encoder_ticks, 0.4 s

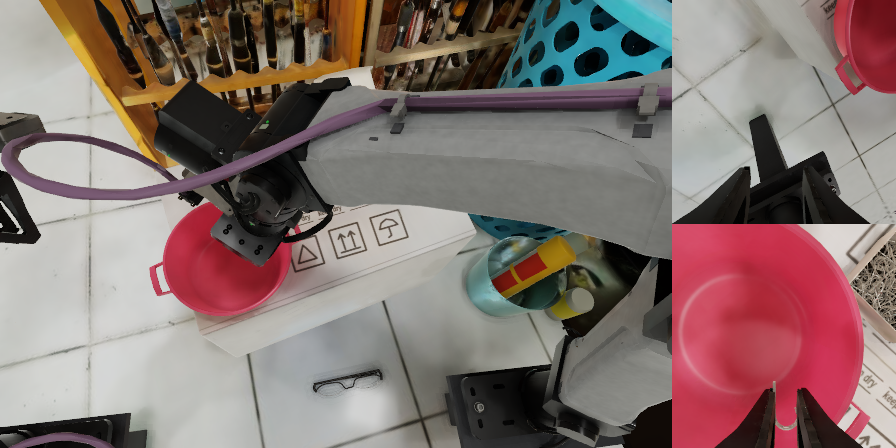R joints 57 109 79 -43 3 2, 235 37 93, 21 22 -95, 82 -58 4, 11. L joints -1 83 71 -84 14 23, 215 267 174, -11 -23 -97, -38 -89 26, 27. Camera 25 -19 539, 42 -10 -90, -11 -99 6
2698,3283,2943,1562,2082,2066,11,2037,2996,2856,1093,2203,2307,27

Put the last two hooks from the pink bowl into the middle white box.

2631,3203,2850,1677,2135,2134,6,2037,2996,2856,1093,2203,2307,28
